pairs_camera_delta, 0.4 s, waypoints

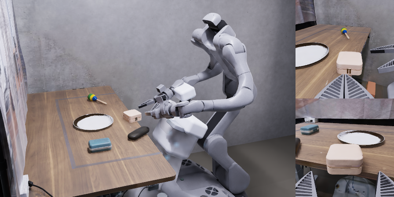R -20 78 2090, -77 51 -39, -58 -28 77, 119. L -7 92 1872, -60 11 80, 76 -22 60, 0. Camera 834, 0 -94 -34

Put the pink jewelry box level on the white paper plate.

R: position x=+0 y=+0 z=+0 | L: position x=-9 y=+0 z=+0 rotation rx=-0.2 ry=+1.5 rz=+0.6
